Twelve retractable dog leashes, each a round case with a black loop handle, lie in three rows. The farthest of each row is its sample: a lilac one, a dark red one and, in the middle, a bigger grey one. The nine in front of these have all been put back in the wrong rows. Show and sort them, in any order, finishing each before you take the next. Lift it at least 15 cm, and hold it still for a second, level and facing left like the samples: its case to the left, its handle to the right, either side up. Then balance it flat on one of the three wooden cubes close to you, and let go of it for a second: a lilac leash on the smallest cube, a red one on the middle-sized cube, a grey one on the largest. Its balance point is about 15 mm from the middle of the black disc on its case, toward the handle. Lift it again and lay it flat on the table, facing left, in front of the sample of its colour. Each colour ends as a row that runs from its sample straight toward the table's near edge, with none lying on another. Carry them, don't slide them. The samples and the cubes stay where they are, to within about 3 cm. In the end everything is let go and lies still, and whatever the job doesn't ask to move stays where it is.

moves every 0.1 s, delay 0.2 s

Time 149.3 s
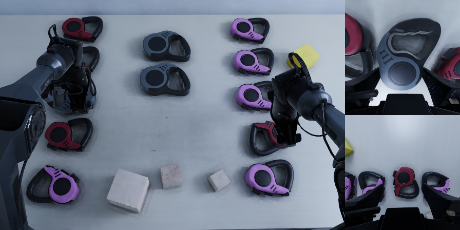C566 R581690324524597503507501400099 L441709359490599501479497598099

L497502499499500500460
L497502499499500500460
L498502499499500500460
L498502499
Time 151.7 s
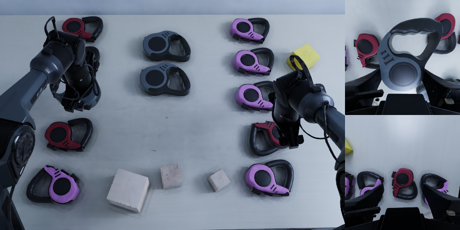C566 R582690323525597503509501400099 L451690350493599507533495594089

L543467466503558499490
L540469463504558499490
L538470462504558499490
L536471460505558499490
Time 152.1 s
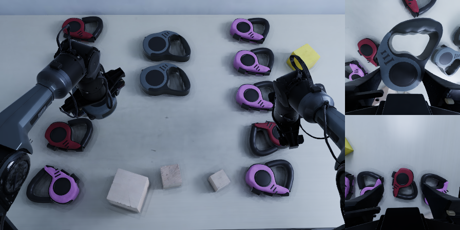C566 R582690323525597503509501400099 L463682338499600509583496555089

L534472460505558499490
L531474458505558499490
L529475457506558499490
L526476456506558498490
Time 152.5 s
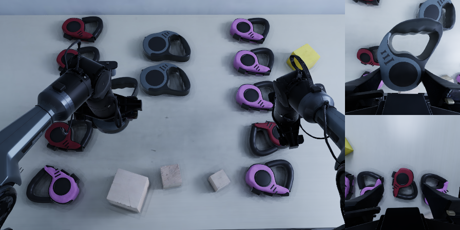C566 R582690323525597503509501400099 L472676324504599510600496493089

L524477455506558498490
L522478456507557497490
L520480455507556497490
L516482461506549497490
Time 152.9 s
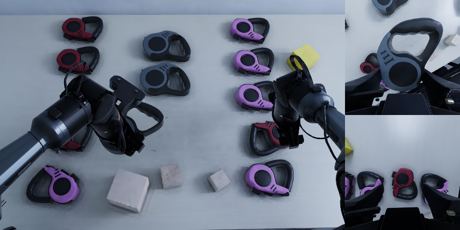C566 R582690323525597503509501400099 L476672308509599507575498434089

L513484467506541497490
L510487477504527497490
L509488485503516496490
L508489491502507496490
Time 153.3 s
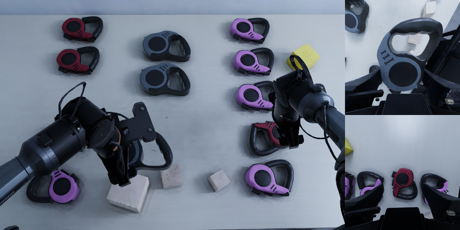C566 R582690323525597503509501400099 L478669297513599505531501405089

L507490494502503496490
L507490495501501496490
L507490495501501496490
L507490495501500496490
